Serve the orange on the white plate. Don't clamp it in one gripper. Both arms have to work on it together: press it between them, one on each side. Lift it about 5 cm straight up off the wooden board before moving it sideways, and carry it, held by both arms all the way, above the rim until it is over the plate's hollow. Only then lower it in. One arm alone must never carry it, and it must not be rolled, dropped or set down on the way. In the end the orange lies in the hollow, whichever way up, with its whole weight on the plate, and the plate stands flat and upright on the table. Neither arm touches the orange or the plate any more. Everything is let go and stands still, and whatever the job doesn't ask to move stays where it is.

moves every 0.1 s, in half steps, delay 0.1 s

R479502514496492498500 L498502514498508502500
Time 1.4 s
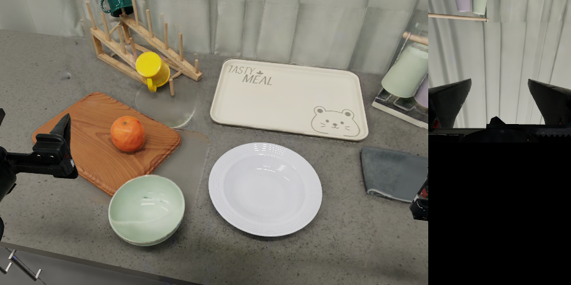C548 R573569309517507598402502517086 L444570325513511598401503513086

R457502531493484495495 L495502529495516507500
R444498540493478493489 L498500538497526510489
R442488544497476492491 L501492542501532512489
R444488542497478492500 L500488540503532512494
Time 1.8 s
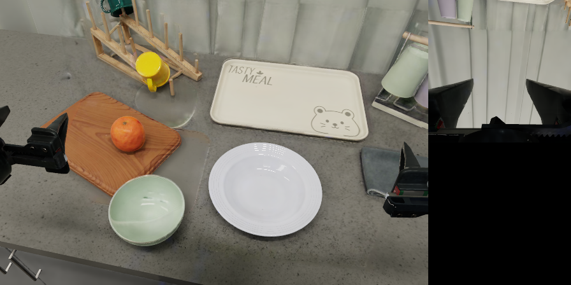C548 R565572315506515599400506505078 L442574330520519596402502520079

R440494543497476492492 L500490538503532512492
R438498543497476492492 L498498538503532512493
R440498543497476494495 L496504537501530512500
R436498543497474494492 L494506537502528514493
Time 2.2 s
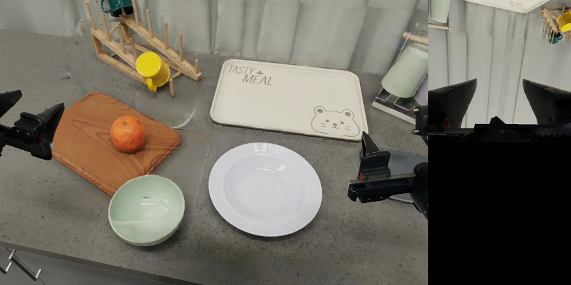C548 R554574322491520598401510489069 L440575338536522591407498537070

R434504543495474494493 L494510537500528514493
R436506539493474493500 L494516535497528512500
R436508539493474493492 L494520533495530511492
R434512539493474493493 L493526531495530511493
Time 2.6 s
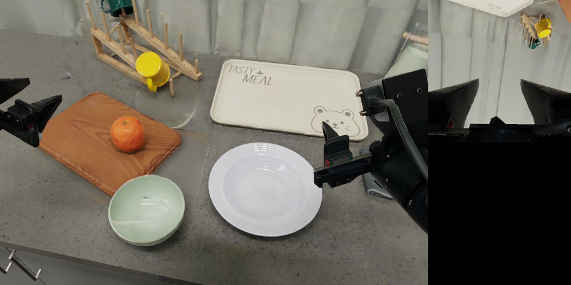C548 R541576330475527593405513471060 L438577346550528582416492553060

R436516537493474495500 L495526527495528511500
R438516537493474495492 L495528525493528511492
R434518539491472493492 L495530527493530509493
R436520537491474493495 L497532525493528509500
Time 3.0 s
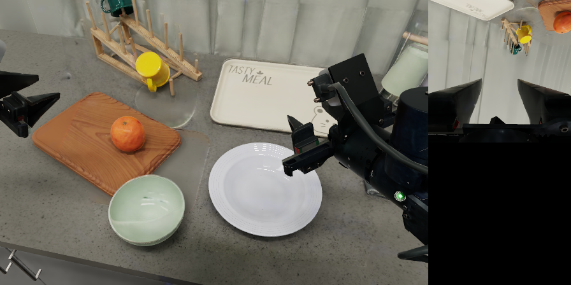C548 R530579337464533587411515457051 L436581352559534574425490565052

R435524533491474493493 L496532523493528507493
R435530533489472493493 L496532523493530509493
R437530531489472493500 L496534519493530507495
R437532531489472493492 L500536516493530507492
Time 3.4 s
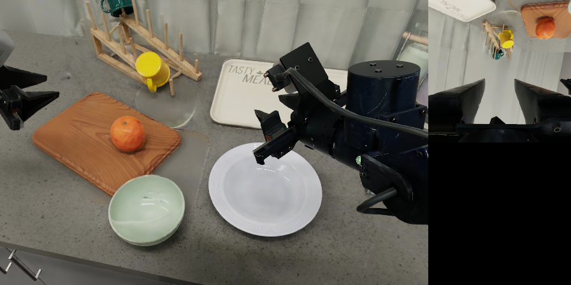C548 R519583344452540578420515442043 L433586358567541562437488577044

R435536531489472491493 L500536518492530505493
R439536529487474493495 L500536516492528505500
R439538527487474493492 L502538514490528505492
R439542527487472491493 L502542514491528507493
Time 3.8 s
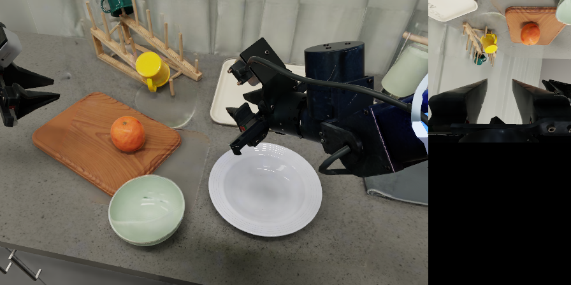C548 R507588350442546567431514429035 L431591364574547549451488586036

R440542525487472491500 L501542512491528507500
R442546522487472491500 L503544510489528507500
R440548525487472491500 L503546510489528507500
R442550522487472493500 L505546508489528505500
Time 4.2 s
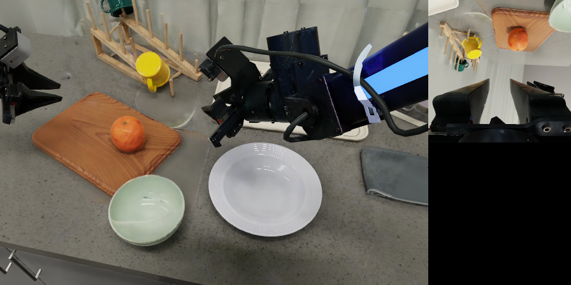C548 R496595357434553554444513418030 L429598369577554535466488593031

R444552520485472494500 L504548504489528505500
R444556518485472492500 L506548501489528505500
R445556516485472492500 L508548501487526505500
R447562512485472492500 L510548499487526505500
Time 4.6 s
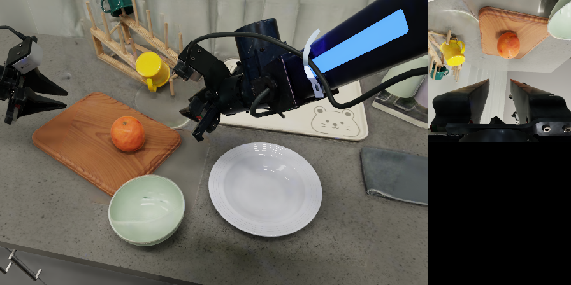C548 R485602362429559539458509410030 L428606372578559520482490598031

R451566511485472492500 L511550495487528505500
R457564509485474494500 L511548491487526505500
R472548499487482495500 L511534487488518501500
R481544494490484497500 L511526487490514501500
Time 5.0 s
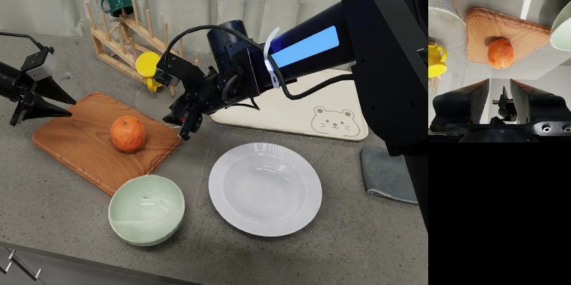C548 R477611366427564524472505404030 L428613374576565506498493600031

R483542496492484497500 L511526489490514499500
R485546496492486497500 L515528486490514499500
R487542491490488497500 L514526484488512499500
R487536493492488497500 L513520487490508499500
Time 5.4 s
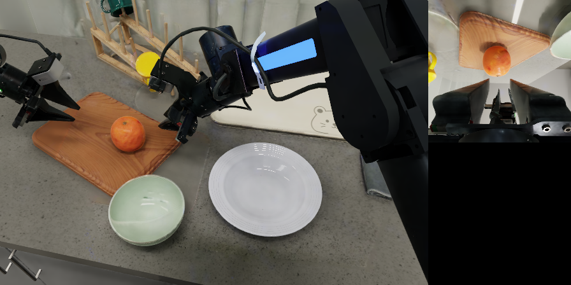C548 R474616367427566517479503402030 L429617374575567499505495600031

R491532493492490499500 L511518487490508499500
R493532491492492499500 L510518485492508499500
R493530491492492499500 L510520485490508497500
R493528493492492499500 L511518487492506497500
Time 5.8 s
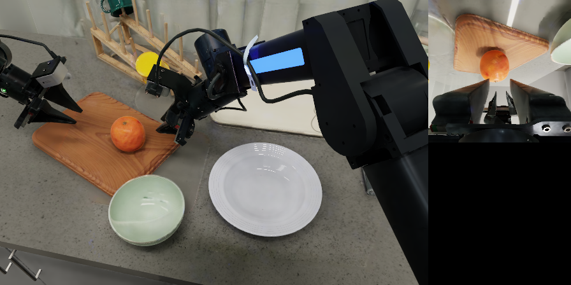C548 R472619368427568513484501401030 L429619374573568496509496599031

R493528491492492499500 L512518485490506497500
R495524489494494501500 L510512485492504497500
R497520488494496501500 L510510485492504497500
R499516490494498501500 L509508487492502497500
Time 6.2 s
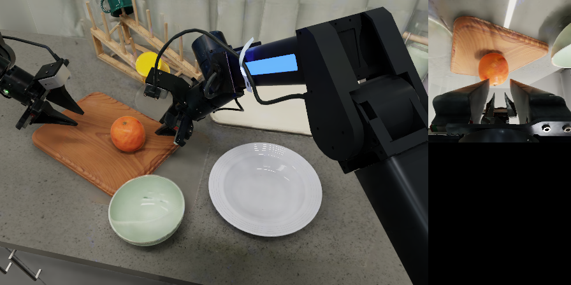C548 R471621368428568510486500401030 L429620374573569493511497599031

R499516490 L509508487494502497500
R499516490 L510508485491502495500
R499516492 L509508489494502497500
R499512492 L506502495
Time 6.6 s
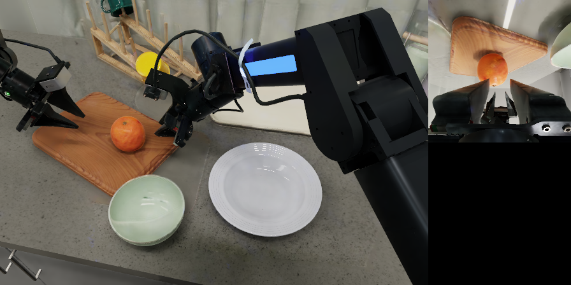C548 R471622367428568509487499401030 L430621373573568491512500599031

R500506496
hold
hold
hold
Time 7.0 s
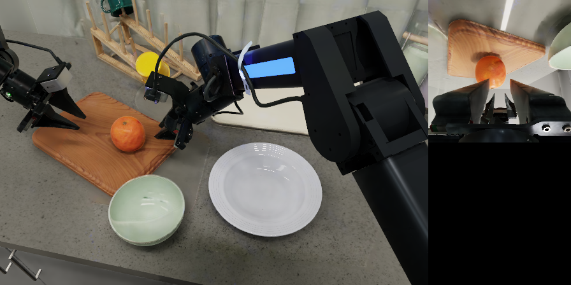C548 R471623367427568508487498401030 L431621372573567490513501599031

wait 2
R498514502 L504514504
R496528504 L509530507
R493540511500504500500 L519540512500502500500
R488540515 L526542517502504500500
R480536522502506502500 L532538519
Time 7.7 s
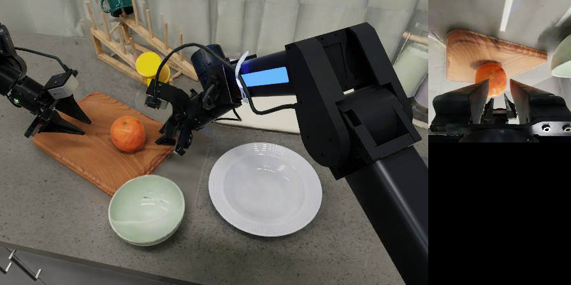C548 R470628367427568507487497401030 L433627373573567489515501599030

R480530520502506500500 L532532517
R486522516 L522520514500500500500
R485512514 L519512510
R485510514 L521508504
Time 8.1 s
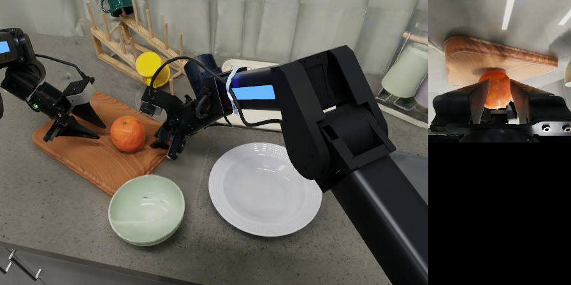C548 R466633370427567509486497401030 L438632376573567487517500599030

R487510509 L523506504
R489510505 L519498508
R489506505 L515494508
R490504505 L513496507
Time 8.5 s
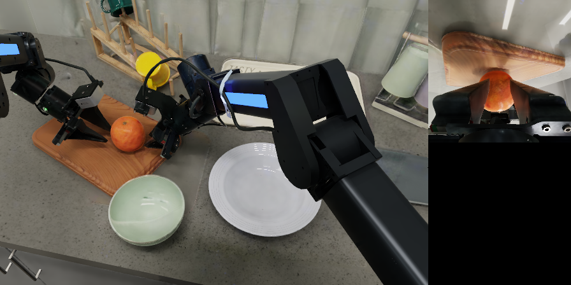C548 R463634371427567509485497401030 L442634375573567486517502599030

R490502505 L513494505
R490500505 L515490504
R488498503 L515490504
R488496499 L513492505
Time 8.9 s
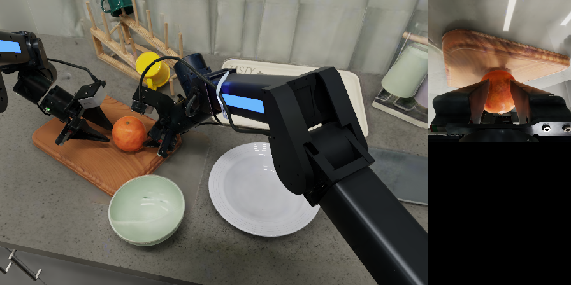C548 R462635372428569510484497401030 L443634375573568487516501599030

R488494497 L510494503
R488494497 L510494503
R490494497 L510492503
R490494497 L510492503
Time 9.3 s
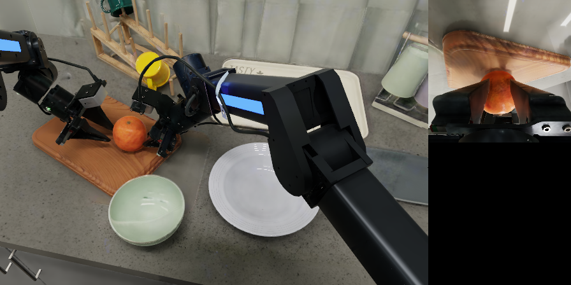C548 R462635372428569510483497401030 L443634375572568488516501599030

R488494497 L510494503
R488490499 L506496501
R488490499 L506498501
R490490499 L506498501
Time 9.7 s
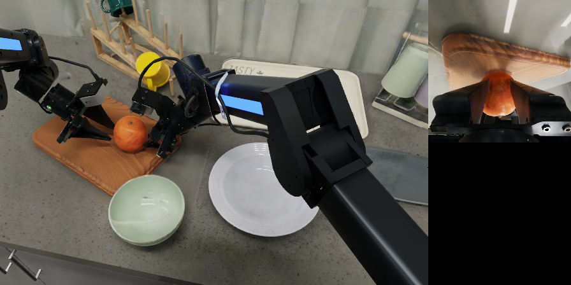C548 R462636372429570510483497402030 L444633375572568488516501599030

R490490499 L506498501
R490490499 L506498499
R492492499 L504498500
R492492499 L504498500
R492492499 L506498499
R492486499 L506492499
R490480499 L506484499
R490466499 L506470499
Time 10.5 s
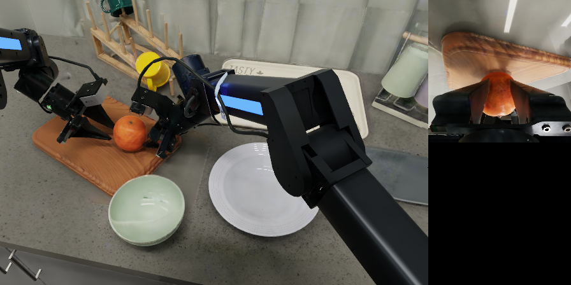C548 R462636372429570510483497402030 L444633376572568488516500599030

R492452499 L508458497
R494440501 L508450497
R494436501 L506450495
R494444499 L505458493
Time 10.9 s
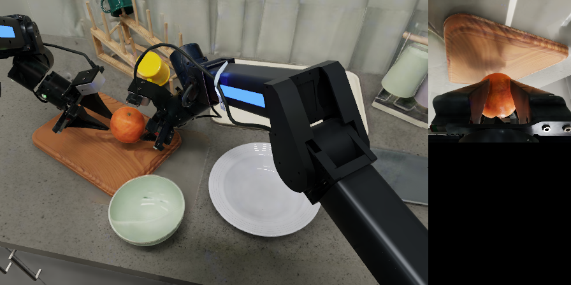C548 R462629372429570510483497402030 L444625377573568489515499599030

R494452499 L505466491
R492468499 L505482493
R492478501 L505492493
R492484499 L505500493
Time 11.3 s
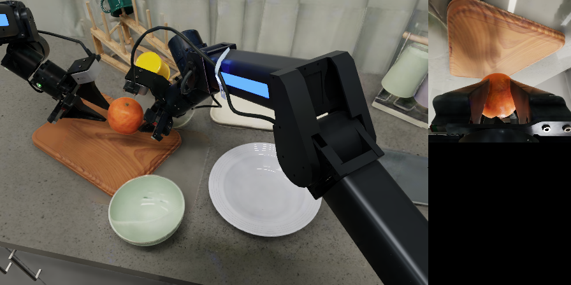C548 R462624372429570510483497402030 L444619377573568489515499599030

R492486499 L503500494
R492486501 L503500494
R492486501 L503500494
R492486501 L503502494
R492486501 L503502494
R507486493 L519502488
R523486487502500504500 L536502480498504500500
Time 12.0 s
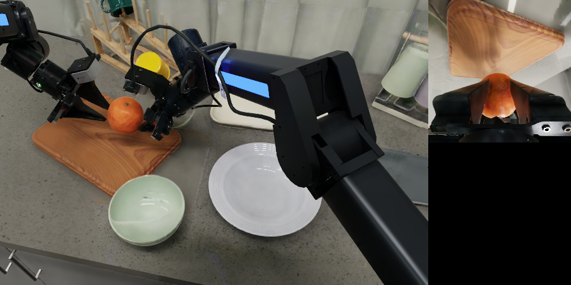C548 R462623372430570510483496402030 L444619376573567489515500599030

R544484483505500506500 L558500476
R559480484507498507500 L570500474
R542478493509498507500 L553500484
R541476492507496509500 L548504483
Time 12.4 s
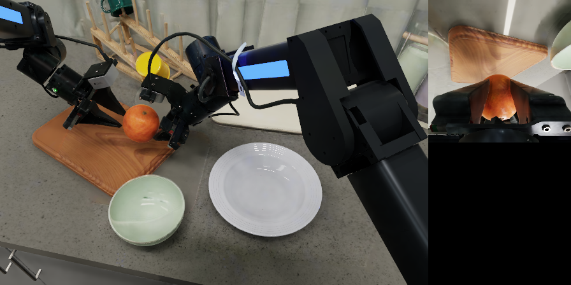C548 R472624367431572510481495402030 L455618371573567487517500599030

R546478481507494509500 L556506474
R548476483505494510500 L556506476
R553474484507496509500 L560506479
R554474480507496509500 L562504475
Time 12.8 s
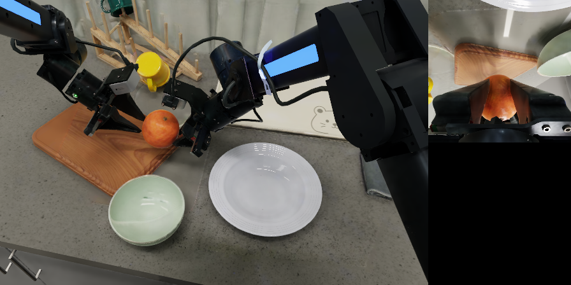C548 R482624362431572510481495402030 L465618367573567487517500599030

R546476483507496511500 L556506478
R549476485507494511500 L558506480
R552474480507494511500 L562506475
R548474481505494511500 L556506478
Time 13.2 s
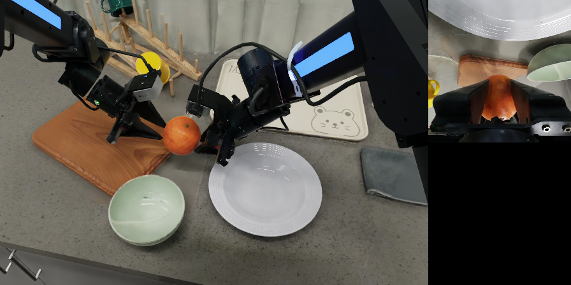C548 R493624357432572511480496402030 L476618362573567487517500599030

R548472483505494511500 L558506480
R552474478505494511500 L562506475
R546474481505494513500 L558504478
R548474479505494513500 L560504477
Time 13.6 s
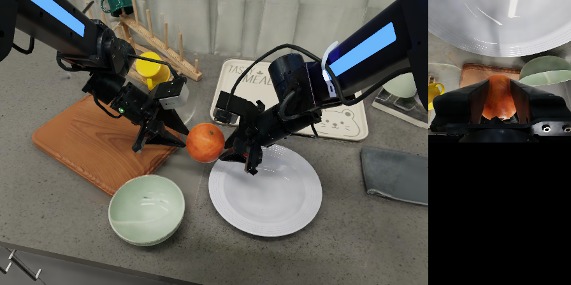C548 R505623353432572511480496402030 L488618357573567487517500599030

R552474476505494513500 L564506475
R546474477503494514500 L560506477
R546474477503494514500 L560506477
R549474473503494514500 L564506475
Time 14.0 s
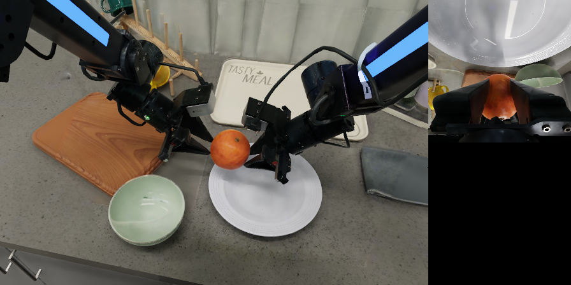C548 R517623348432572512480497402030 L499618352573567487517500599030

R544474475503496514500 L560506477
R544474475504496516500 L560506477
R543474473504494516500 L562504477
R536478476502496518500 L552510482
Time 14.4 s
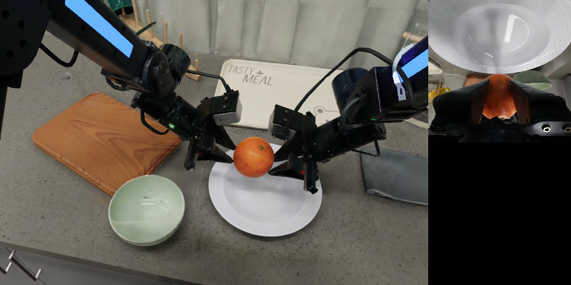C548 R528623344433573512480498402030 L510618347573567487517501599030

R518484482502496518500 L537514488
R499502490502496518500 L520530496
R493518493500496518500 L512548499
R487528493500496518500 L508556499
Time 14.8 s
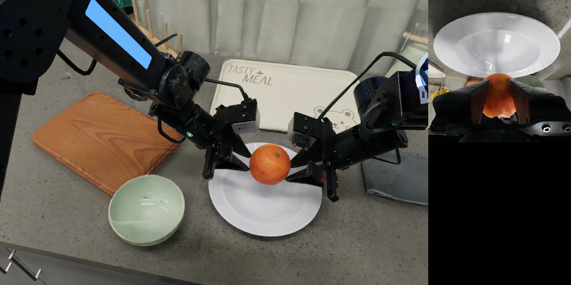C548 R534627341433573512481499402030 L516623344572568487516502599030

R485522496500498518500 L506548501
R484516498502498518500 L507538505
R484504498500498518500 L508524503
R483500496500498518500 L508520503
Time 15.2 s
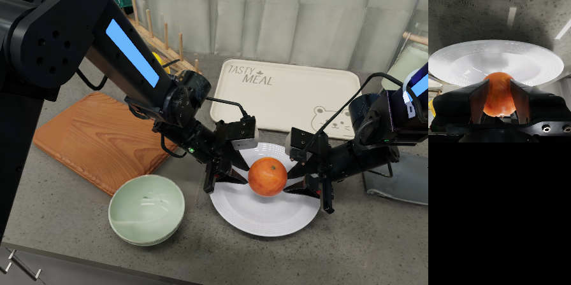C548 R534633341432573512482499402030 L516630344572568487516503599030

R486498498500500518500 L508516503
R486498498500500516500 L509516505
R486496498500498516500 L508516503
R485498496498498516500 L508516503
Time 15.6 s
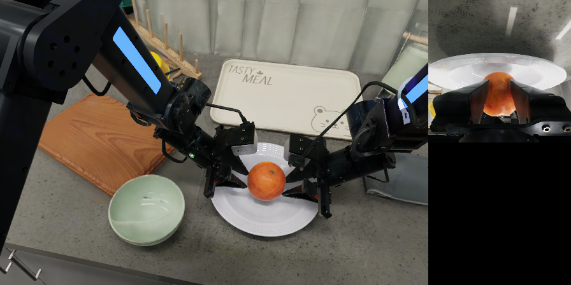C548 R534636341432573512482500402030 L516634344572569487516503599030

R485498496498498516500 L508514503
R486494498500500516500 L508510503504502496500
R486488498500500516500 L511504505504502496500
R486486498500498516500 L510500503504502496500
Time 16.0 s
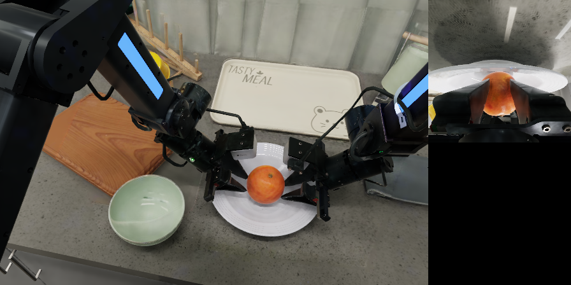C548 R534639341432572512482499402030 L516636344571569487516503599030

R485486496498498516500 L508500501
R485486494498498516500 L508498501
R485486494498498514500 L508498501504502496500
R485484496498498514500 L508498501504502496500
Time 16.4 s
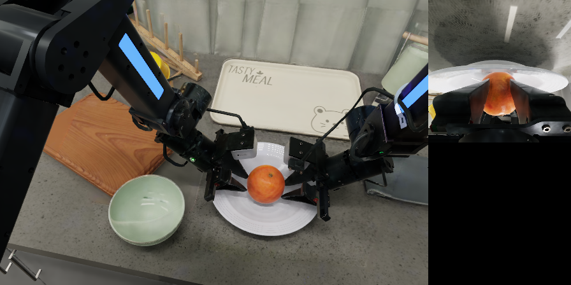C548 R534639341432572512482499402030 L516637344572569487516503599030

R485484494498498514500 L508498501504502496500
R485486494498498514500 L508498501
R491486493498498514500 L500498502
R499486492500498514500 L494498503
R505480491498498514500 L488492503
R513478489497500512500 L485486506
R523464487495502509512 L479466510504502496512
R531452485494502505512 L474452519506500497512
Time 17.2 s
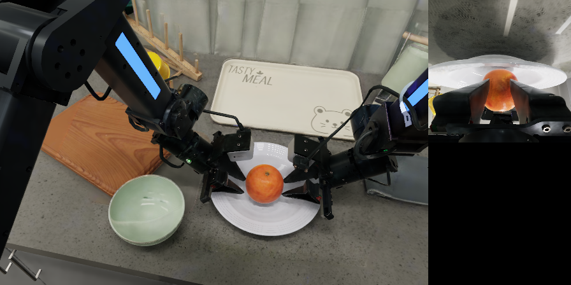C548 R534635342427568513484501401032 L514636342572568484518504598033

R536444480490502501540 L467438526508498501540
R544444475488504497535 L457436531511496505535
R541440473488504497532 L459436529509494505532
R535438474486504498515 L463436526509494505515
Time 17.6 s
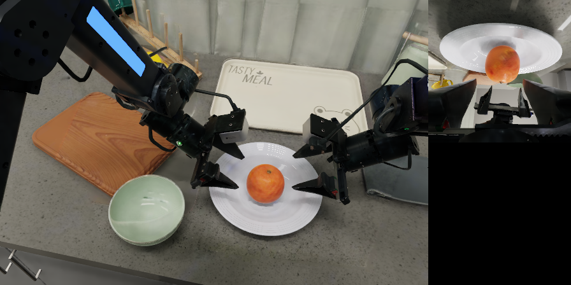C548 R538623342426565514484504401074 L511623343574565483520504598075

R525466475486504498507 L472464523507494507507
R520494476486504498500 L479488524509494507500
R518512476485504496500 L480506524509494507500
R518514478487504495500 L480508524509494507500
